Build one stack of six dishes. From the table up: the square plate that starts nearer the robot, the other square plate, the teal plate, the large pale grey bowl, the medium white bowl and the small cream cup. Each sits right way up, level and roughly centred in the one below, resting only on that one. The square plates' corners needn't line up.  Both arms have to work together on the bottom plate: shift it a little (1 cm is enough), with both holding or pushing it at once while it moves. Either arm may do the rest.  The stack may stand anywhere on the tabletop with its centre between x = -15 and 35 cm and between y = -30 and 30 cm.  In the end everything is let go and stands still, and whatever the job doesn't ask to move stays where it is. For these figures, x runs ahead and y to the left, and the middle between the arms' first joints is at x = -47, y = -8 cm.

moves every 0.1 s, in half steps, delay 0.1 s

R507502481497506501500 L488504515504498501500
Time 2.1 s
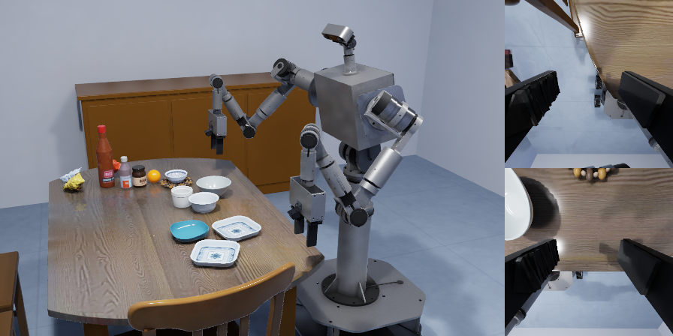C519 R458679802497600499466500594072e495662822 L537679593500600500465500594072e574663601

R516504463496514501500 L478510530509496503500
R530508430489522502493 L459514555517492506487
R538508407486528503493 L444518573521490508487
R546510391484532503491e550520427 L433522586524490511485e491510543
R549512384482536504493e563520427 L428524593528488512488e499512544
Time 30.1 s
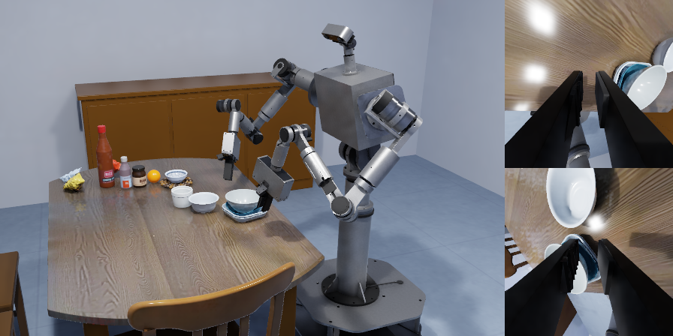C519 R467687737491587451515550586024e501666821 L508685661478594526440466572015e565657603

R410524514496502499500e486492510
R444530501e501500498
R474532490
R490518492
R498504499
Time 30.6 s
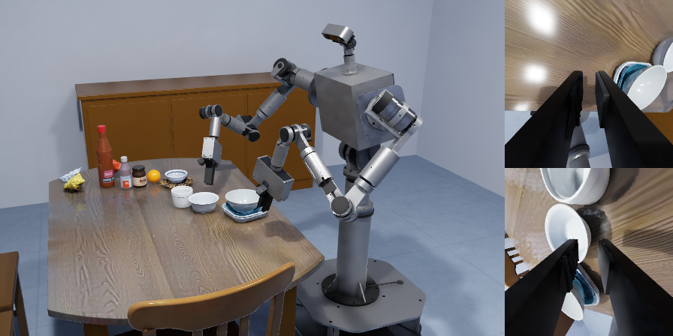C519 R453693738490586450516551585024e498665823 L508685661478594526440466572015e565657603

hold
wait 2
R500514489
R499528478
R501538475
R499540472
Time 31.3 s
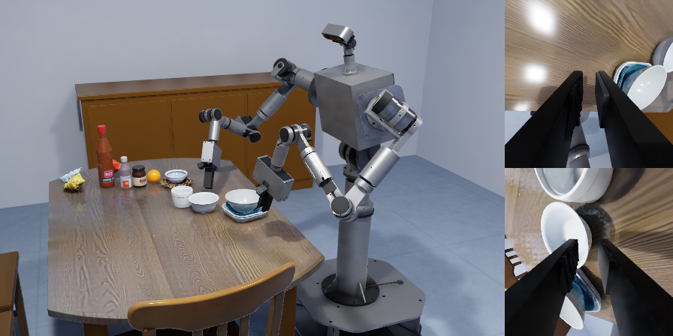C519 R453698734490586450516551584024e499666821 L508685661478594526440466572015e565657603

R500534477
R500528483
R499516491498500499476
R501504498498500499476
R500500500500500500494
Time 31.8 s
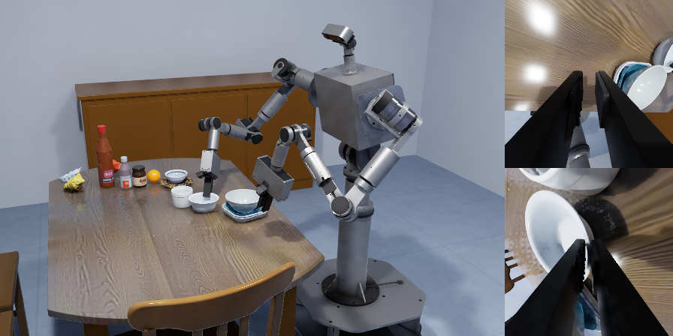C519 R452704730490586450516551584007e501666819 L508685661478594526440466572015e565657603

R500500500500500500494
R500500500500500500494
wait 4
R502480501
R504462499
R515434495
R525410490
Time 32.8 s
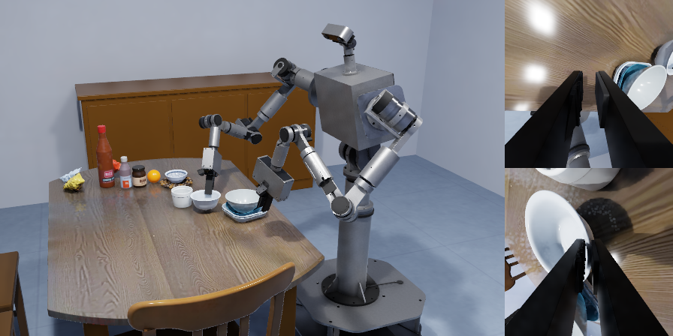C519 R456697730492586450516550585007e499666817 L508685661478594526440466572015e565657603

R547402483
R568406478
R589436473495498502494
R606462466494498504494e544518456
R608490471e556524463
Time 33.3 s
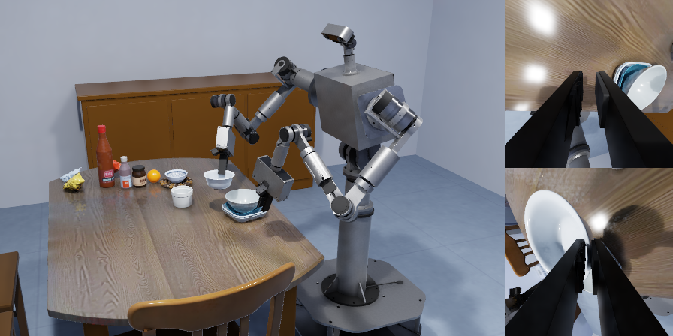C519 R471678725490585448515553584007e498664809 L508685661478594526440466572015e565657603

R600502470496500501494
R573514480
R549520488
R523512496
R507504498
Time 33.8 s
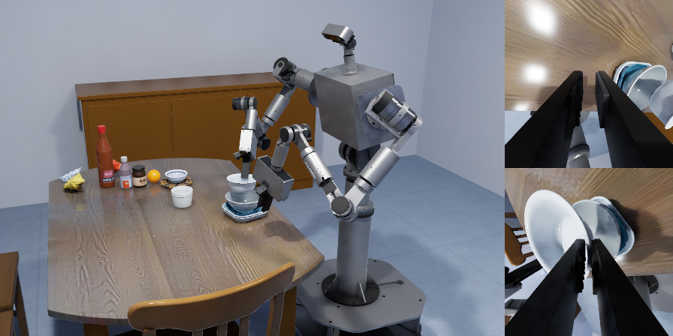C519 R491680720490584447515554583007e510669805 L508685661478594526440466572015e565657603

hold
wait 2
R501516498
R501534496
R503548499
R503556499
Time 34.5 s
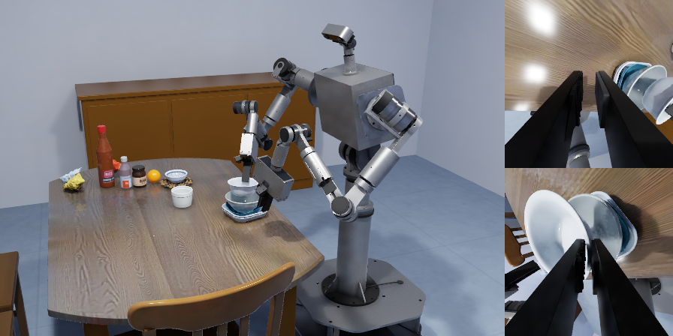C519 R491684719490584446515555582007e512671807 L508685661478594526440466572015e565657603

R502552501
R502544501
R501528503
R501514503
R500506500500500500514
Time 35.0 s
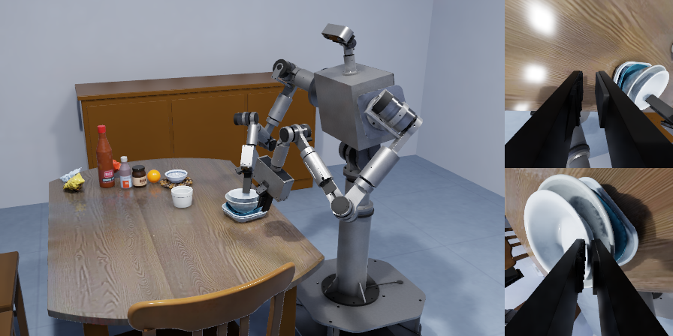C519 R492695719490584447516554583007e517673813 L508685661478594526440466572015e565657603

R500502500500500500508
hold
hold
hold
hold
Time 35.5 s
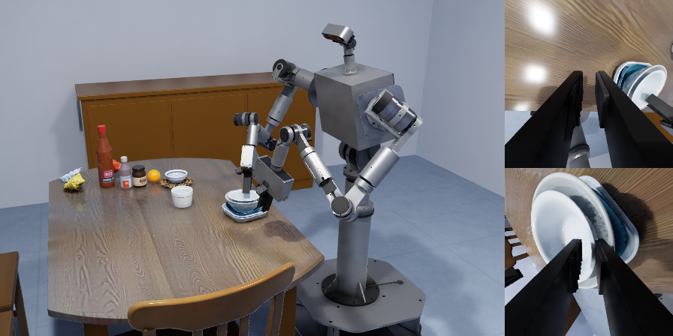C519 R492695719490584446516555582015e517673813 L508685661478594526440466572015e565657603

hold
R501492504
R501484509
R503470516
R503462520
R500476511
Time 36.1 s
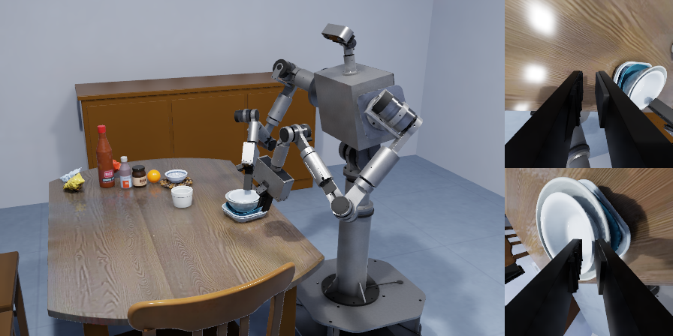C519 R493690722490584447515554583015e516673813 L508685661478594526440466572015e565657603

R499494502
hold
hold
R478496507506500500500
R454494515510502502500
R417486523517504506500
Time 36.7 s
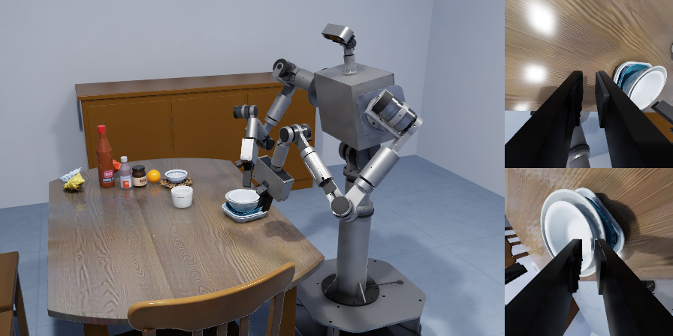C519 R489689724490586450515551585015e510670811 L508685661478594526440466572015e565657603

R392486533525504507500
R374478535527504508507
R369478538527504508507
R367478537527504508505
R369480540529504508500e434442465
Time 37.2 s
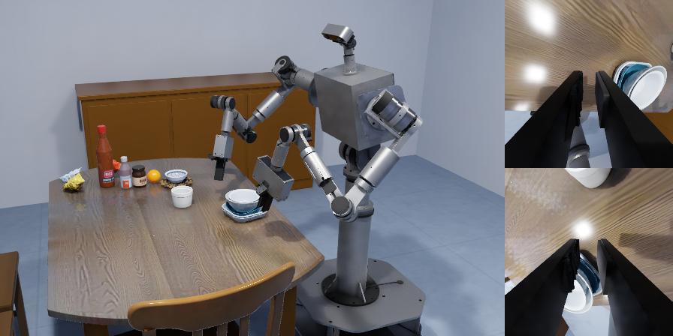C519 R460685733484594471516532594022e493660805 L508685661478594526440466572015e565657603

R376490536527504508500e450448467
R385502530524504504500
R420520520516504504500
R454532509509502503500
R482522504
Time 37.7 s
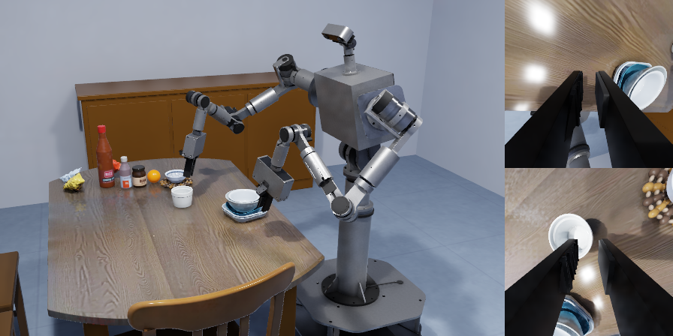C519 R432686741477597491518513597024e480649800 L508685661478594526440466572015e565657603

R497506501e508504490
Re509506493
hold
hold
hold
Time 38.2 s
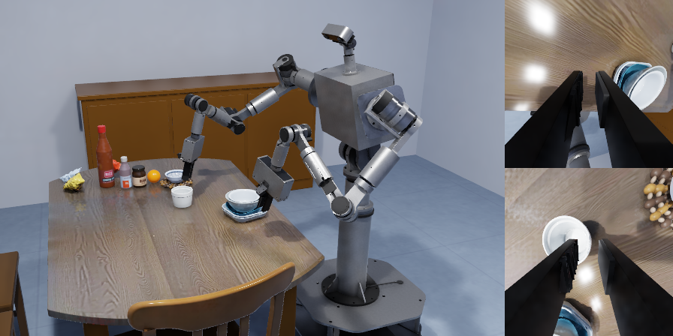C519 R431688741477597493518511598024e482649799 L508685661478594526440466572015e565657603

R496514499
R494530498
R494542498
R494546498
R494540500
R496532501e520514492
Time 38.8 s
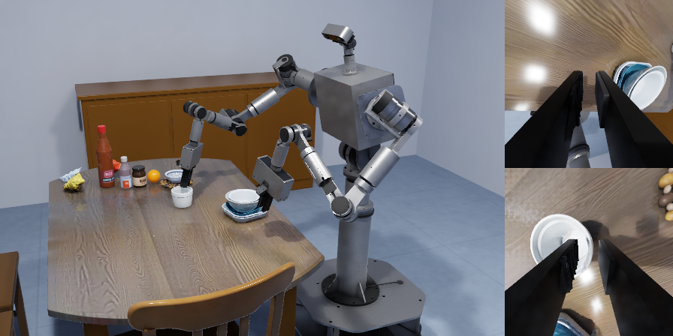C519 R429696741477597492518512598024e483651799 L508685661478594526440466572015e565657603

R498516499500500500476e517510489
R503506499498500499476
R500502500498500499494
R500502500501500498493
R502500501500500500493
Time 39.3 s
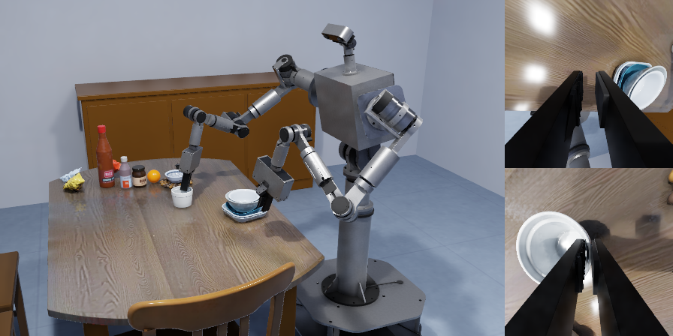C519 R428699741477597492518512598007e486653799 L508685661478594526440466572015e565657603

hold
hold
hold
hold
R505478498
R510458495
